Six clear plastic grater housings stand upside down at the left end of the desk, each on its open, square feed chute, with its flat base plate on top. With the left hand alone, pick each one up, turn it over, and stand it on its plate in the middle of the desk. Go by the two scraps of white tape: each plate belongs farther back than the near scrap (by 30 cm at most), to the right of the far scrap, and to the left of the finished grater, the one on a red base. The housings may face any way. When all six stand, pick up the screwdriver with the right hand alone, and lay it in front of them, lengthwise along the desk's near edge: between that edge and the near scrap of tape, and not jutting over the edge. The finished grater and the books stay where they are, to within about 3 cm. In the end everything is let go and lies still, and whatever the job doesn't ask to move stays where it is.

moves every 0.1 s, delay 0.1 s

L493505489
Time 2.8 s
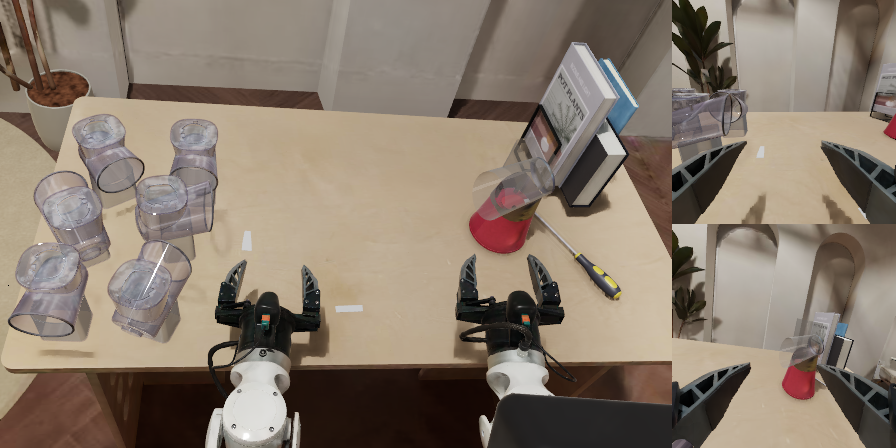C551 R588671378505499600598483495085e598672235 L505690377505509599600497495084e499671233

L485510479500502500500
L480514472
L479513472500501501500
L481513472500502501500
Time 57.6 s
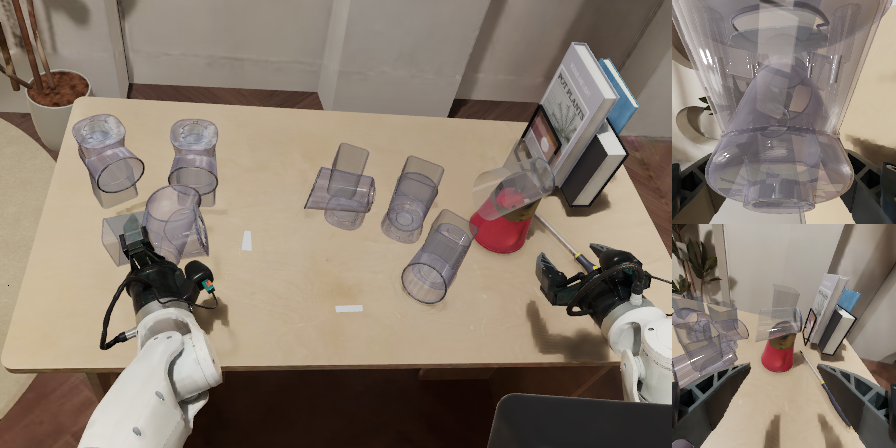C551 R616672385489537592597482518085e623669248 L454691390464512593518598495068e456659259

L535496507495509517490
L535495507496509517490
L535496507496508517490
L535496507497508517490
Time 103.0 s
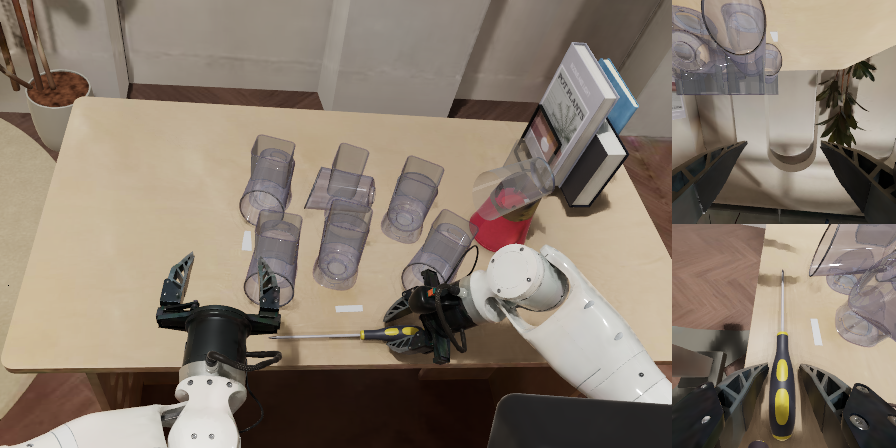C551 R551712363442581507492486599043e629653291 L488663362497500600400499497083e431622266

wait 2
R505487500
R510474499
R522460501
R530454500
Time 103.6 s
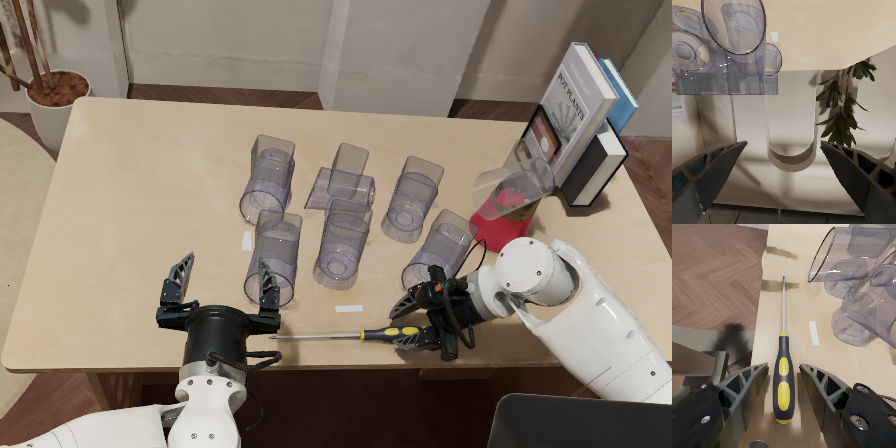C551 R555703362442581506492487599043e633651290 L488663362497500600400499497083e431622266

R531457501
R527463501
R515479501e515486500
R506492502e508491501
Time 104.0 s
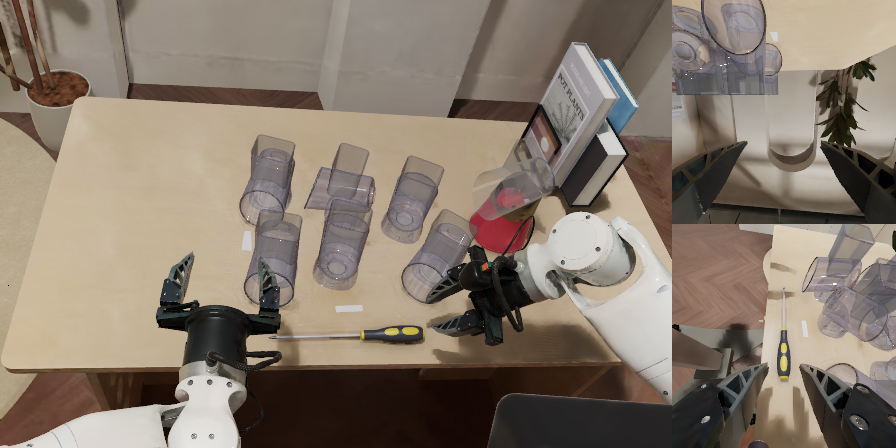C551 R565689361442581507493486599043e640646289 L488663362497500600400499497083e431622266

hold
hold
hold
hold
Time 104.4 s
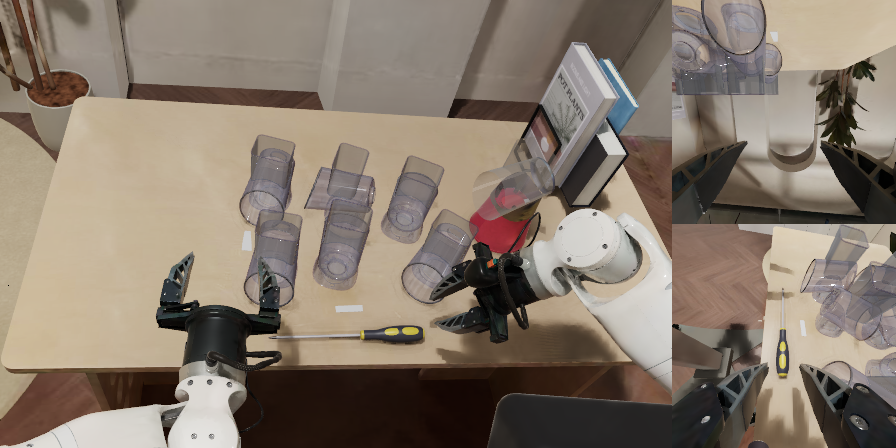C551 R565689361442581507492486599043e641644289 L488663362497500600400499497083e431622266

hold
hold
hold
hold
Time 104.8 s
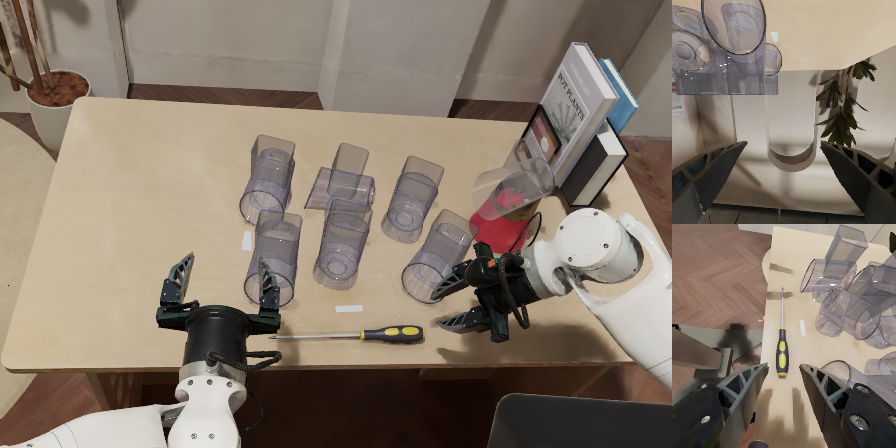C551 R565689361442581507492486599043e641644289 L488663362497500600400499497083e431622266

hold
hold
hold
hold
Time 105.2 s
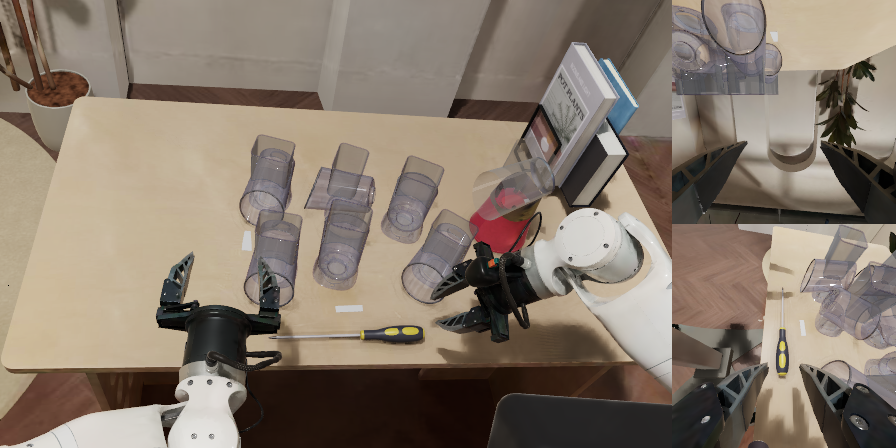C551 R565689361442581507492486599043e642644289 L488663362497500600400499497083e431622266

hold
hold
hold
hold
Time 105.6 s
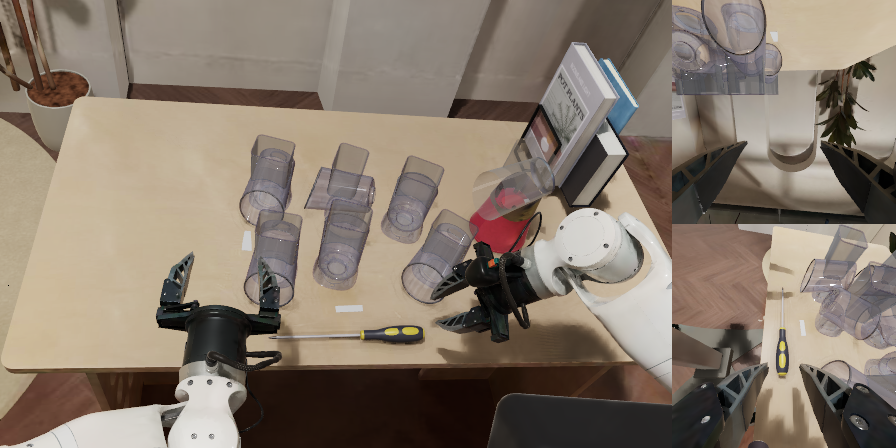C551 R565689361442581507492486599043e642644289 L488663362497500600400499497083e431622266

done
